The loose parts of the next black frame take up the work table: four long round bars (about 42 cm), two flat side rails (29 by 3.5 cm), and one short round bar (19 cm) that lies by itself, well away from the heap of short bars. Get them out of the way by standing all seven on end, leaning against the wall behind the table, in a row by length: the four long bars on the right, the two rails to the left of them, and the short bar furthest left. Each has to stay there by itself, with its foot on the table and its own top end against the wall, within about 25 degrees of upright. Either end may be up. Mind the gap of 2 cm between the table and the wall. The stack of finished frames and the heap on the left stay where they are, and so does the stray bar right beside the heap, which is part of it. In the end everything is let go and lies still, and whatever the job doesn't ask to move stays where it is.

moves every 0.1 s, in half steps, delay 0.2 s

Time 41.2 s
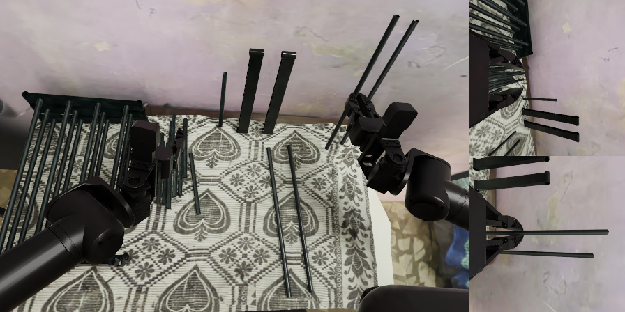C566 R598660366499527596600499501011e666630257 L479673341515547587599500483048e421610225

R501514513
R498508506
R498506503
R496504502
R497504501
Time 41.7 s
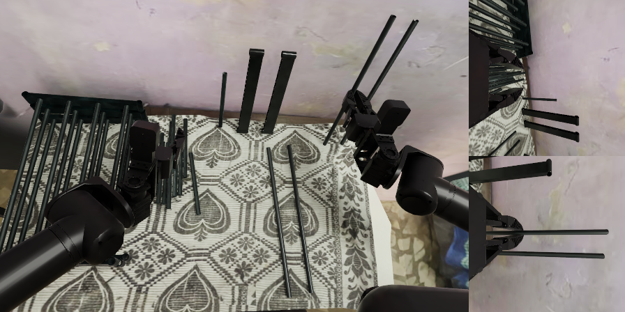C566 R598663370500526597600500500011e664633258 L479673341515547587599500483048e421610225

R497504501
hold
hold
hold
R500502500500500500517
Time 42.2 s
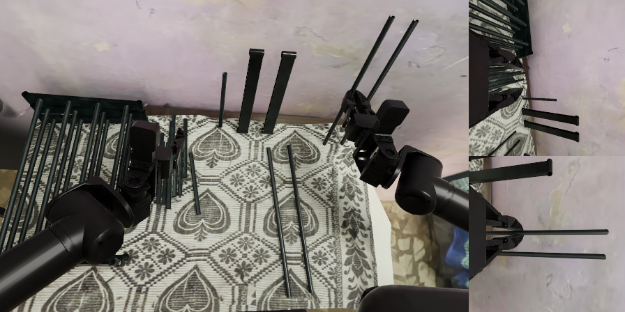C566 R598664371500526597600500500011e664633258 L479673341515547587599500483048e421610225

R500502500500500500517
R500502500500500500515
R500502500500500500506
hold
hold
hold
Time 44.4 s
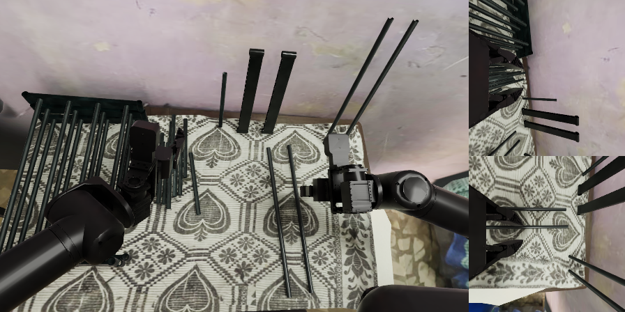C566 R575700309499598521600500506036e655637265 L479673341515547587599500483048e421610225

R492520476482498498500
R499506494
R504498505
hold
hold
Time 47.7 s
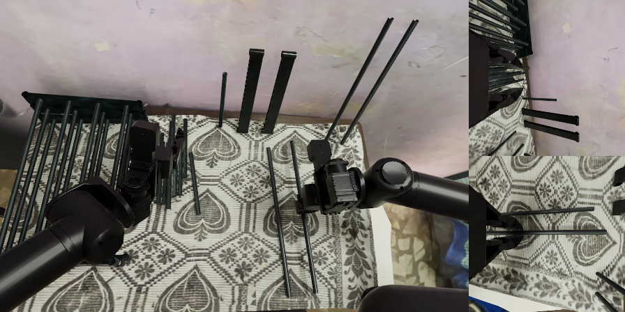C566 R572704300500600502600500507011e651628273 L479673341515547587599500483048e421610225

R514408579555502501490e533448491
R514400587558500503490e530446491
R518402592558500503490
R522408599557502502490
R518412602557502502490
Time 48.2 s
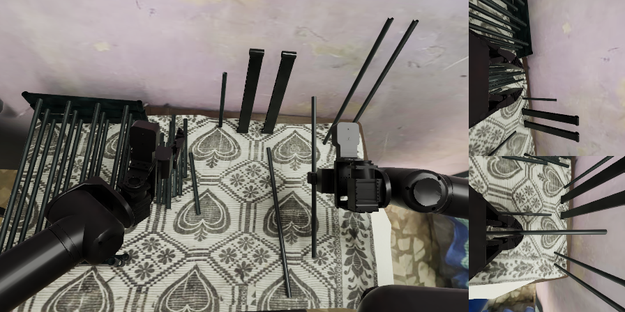C566 R575683320499590544600499505011e657619271 L479673341515547587599500483048e421610225

R519420604557504502490
R519430604557504502490
R520454603555502501490
R524474601553504500490
R521500594543504500490
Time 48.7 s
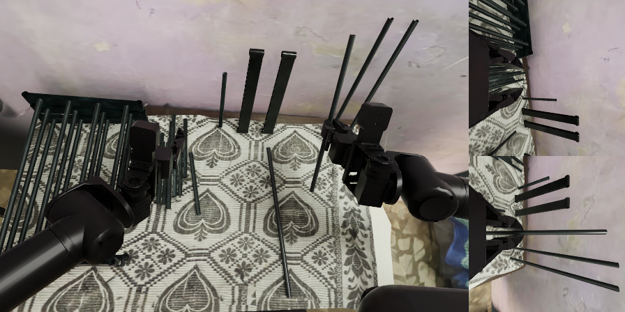C566 R579661348498554584600499503011e660618268 L479673341515547587599500483048e421610225

R513518588533502501490e472556505
R510528560517502500490e476546503
R506532533
R499516519
R498510513
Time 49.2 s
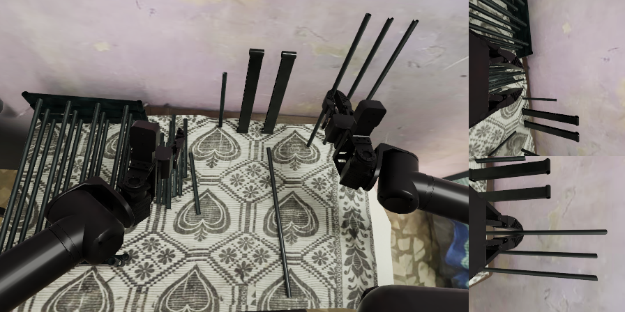C566 R583661368500526597600499501011e657627268 L479673341515547587599500483048e421610225

R499506509
R498504506
hold
hold
hold
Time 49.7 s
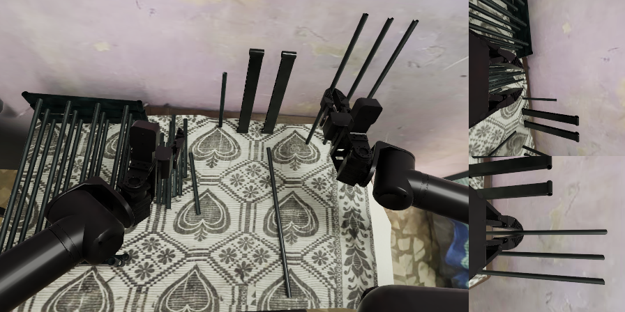C566 R584663370500526597600499500011e655629269 L479673341515547587599500483048e421610225

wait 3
R500502500500500500517
R500502500500500500517
R500502500500500500515
R498502499500500500506
hold
hold
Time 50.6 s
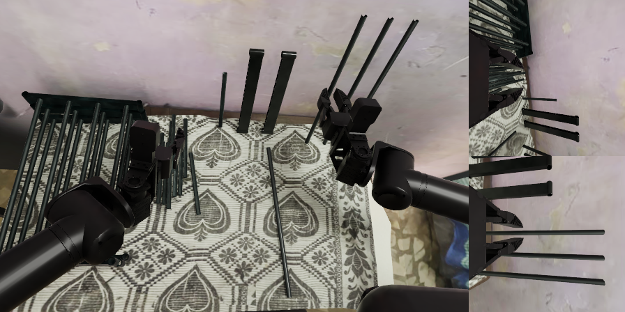C566 R583663371500525597600499500026e655629269 L479673341515547587599500483048e421610225

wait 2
R501496484
R501492469
R491506448486498500500
R482524434474498499500
R471528422464496500500
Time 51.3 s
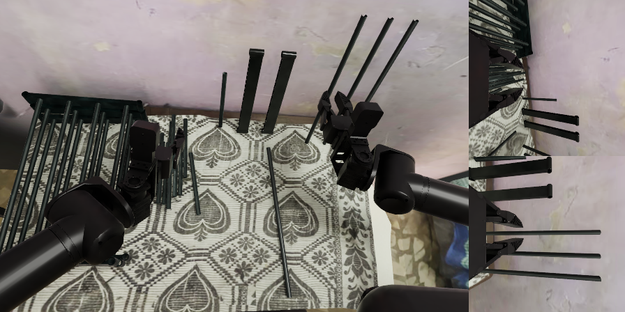C566 R583664366500528596600499500027e656628269 L479673341515547587599500483048e421610225

R466538414455496499500
R461540411455496499500e492506504
R456546408455496499500e483516508
R452556400452496499507
R454558401452496499507
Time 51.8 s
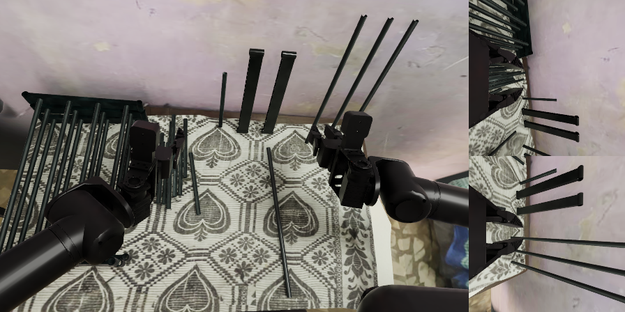C566 R576675345500561579600498502027e656627269 L479673341515547587599500483048e421610225

R452560403452496499508
R454562404452496499505
R457560406452496499500
R460560410452498499500
R463554419452498496500e459496525
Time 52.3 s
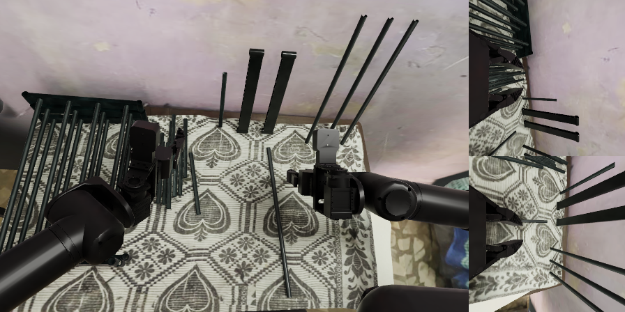C566 R564692318499590544600499506036e648631273 L479673341515547587599500483048e421610225

R467552424452498496500e457488529
R475540444463498497500
R479534452469498499500
R489518473483500500500
R497508493e494486508
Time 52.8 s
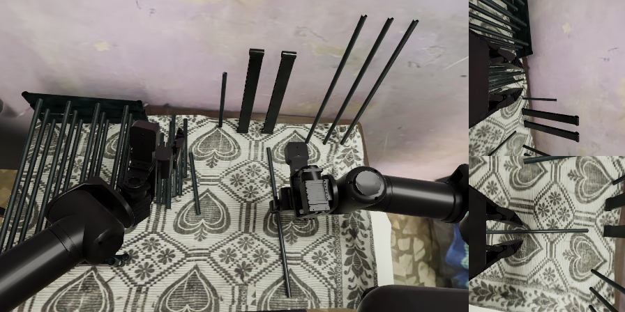C566 R556705298500600505600500508036e639632278 L479673341515547587599500483048e421610225

Re499484509
R503498502
hold
hold
hold
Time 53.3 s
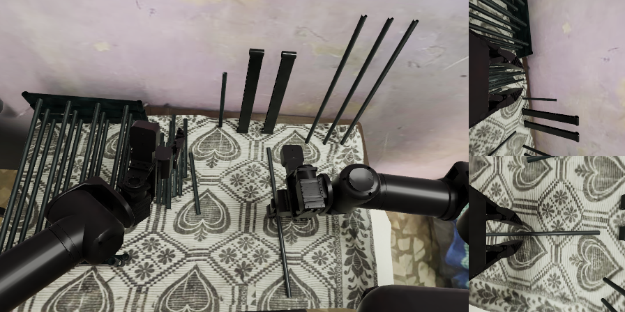C566 R555707296500600500600500508036e637631279 L479673341515547587599500483048e421610225

hold
R502522504500498500496
R503542507
R505536503
R501520498498500499493e492478512
R498512499500500500494e492470516
R504506505502500497468
R502504501501500498470
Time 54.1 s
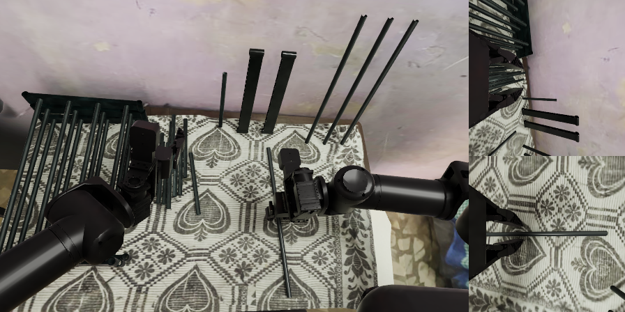C566 R555713297499600500600501509031e636631279 L479673341515547587599500483048e421610225

R498502499500500500480
R500500500500500500489
R500500500500500500489
R500502500500500500489
R500466500
R500430500
R497444505
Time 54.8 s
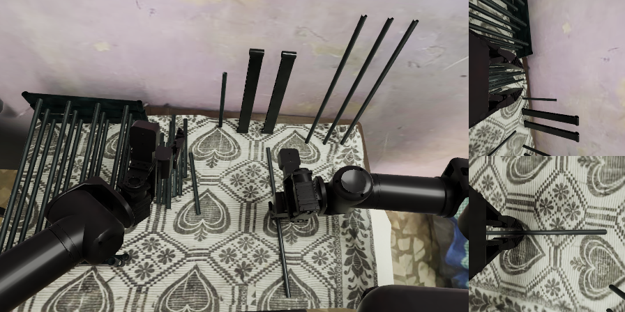C566 R555712296500600500600500509011e636629280 L479673341515547587599500483048e421610225

R498480506
hold
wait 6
R503472524514502500490
R509446547529502500490
R511420573544502503490
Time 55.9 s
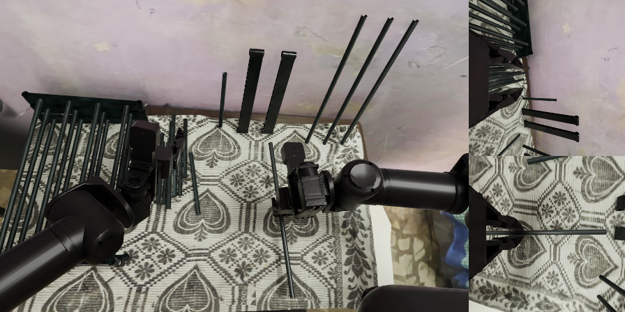C566 R556704298500600502600500509011e638624281 L479673341515547587599500483048e421610225

R515408585554502503490e529436500
R518402592558502503490e526432501
R521402594558500503490
R523410598557502502490
R521414601557504502490
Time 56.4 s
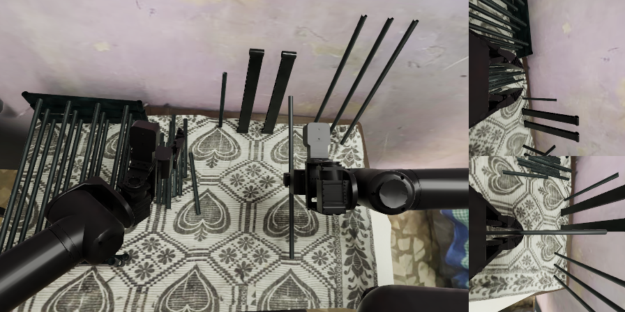C566 R559683319498589545600499506011e644614281 L479673341515547587599500483048e421610225

R523426605555504501490
R524434611555504501490
R526452612555504501490
R525468609555504501490
R522500599545504501490
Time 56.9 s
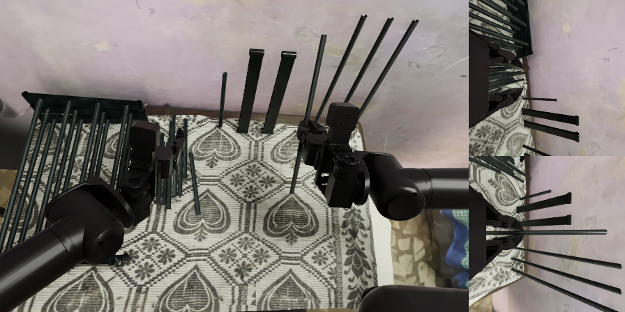C566 R564661347498554584600499503011e647611279 L479673341515547587599500483048e421610225

R516518591535504502490
R512528561517504500490
R506530533e488532499
R498518518e494524498
R499512512
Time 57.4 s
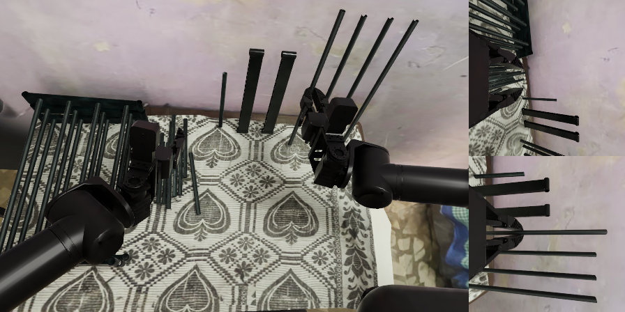C566 R568661368500526597600499500011e643618280 L479673341515547587599500483048e421610225

R497506508
R497504505
R496502502
hold
hold
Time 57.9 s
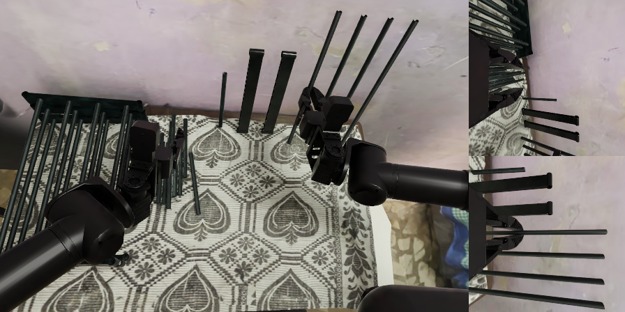C566 R569663370500526597600499500011e642621280 L479673341515547587599500483048e421610225

hold
R497500501500500500517
R499502502500500500517
R500502500500500500514
R500502500500500500506
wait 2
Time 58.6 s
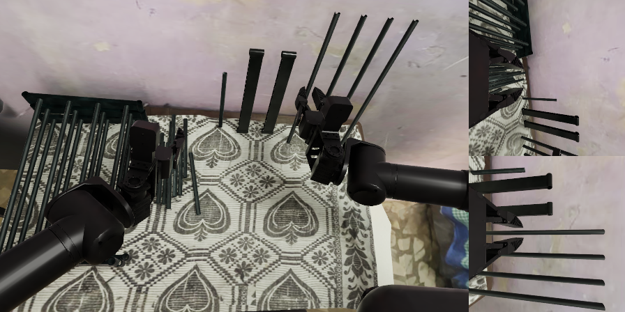C566 R568664371500526597600499500026e642622280 L479673341515547587599500483048e421610225

hold
R500496486
R500492468
R500488442
R502486426
R498486417
R498484414e530518477
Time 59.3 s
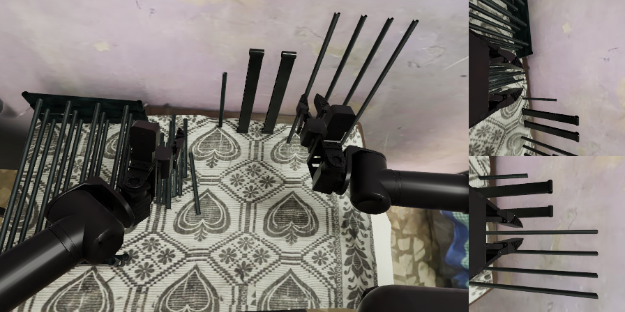C566 R568662362501525597600499499027e644622279 L479673341515547587599500483048e421610225

R499488434e526522479
R500494454
R501496477
R501498491
hold
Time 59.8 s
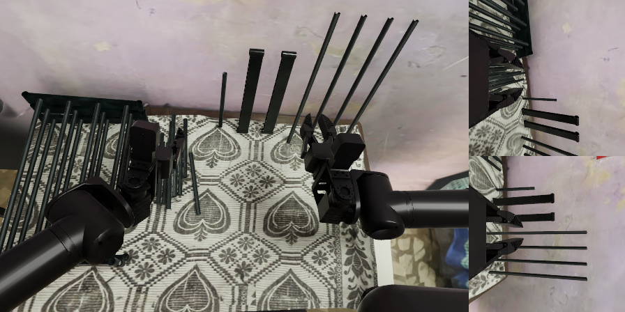C566 R568659347500526597600500500027e649624275 L479673341515547587599500483048e421610225

hold
hold
hold
hold
hold
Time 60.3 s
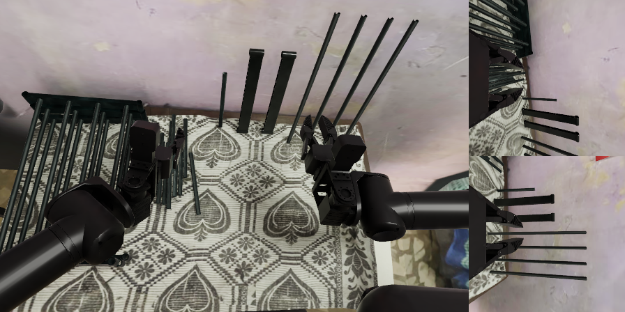C566 R568659346500526597600500500027e650624275 L479673341515547587599500483048e421610225

hold
hold
hold
hold
hold
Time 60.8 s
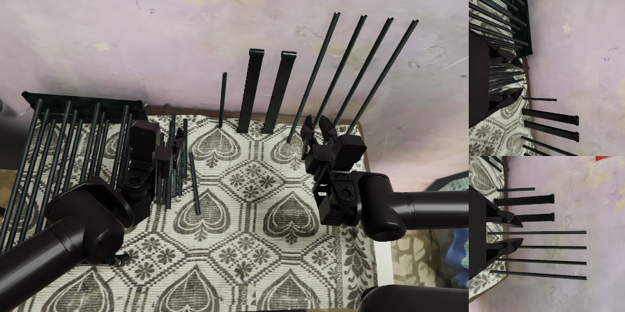C566 R568659346500526597600500500027e650624275 L479673341515547587599500483048e421610225

hold
hold
hold
hold
hold
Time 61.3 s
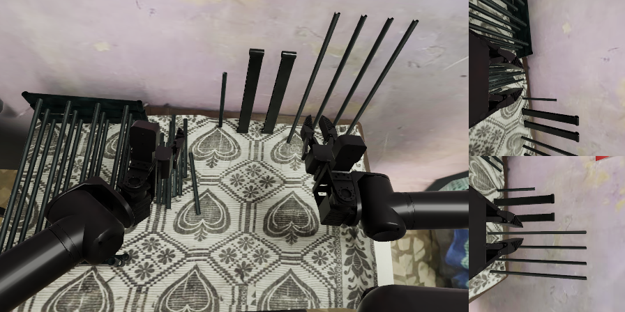C566 R568659346500526597600500500027e650624275 L479673341515547587599500483048e421610225

done
